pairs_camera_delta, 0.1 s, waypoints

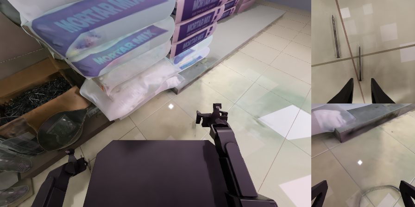R 292 48 555, 9 -48 87, 99 -5 -13, 99. L -438 378 597, -5 38 92, 88 -41 22, 23. Base. Camera 770, 0 -50 -87

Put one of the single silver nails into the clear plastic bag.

R: position x=+1 y=+0 z=+0 rotation rx=-0.2 ry=+0.0 rz=+0.1 | L: position x=+0 y=+3 z=+1 grip=+1 | base forward=+0 left=+0 turn_left=+0.0
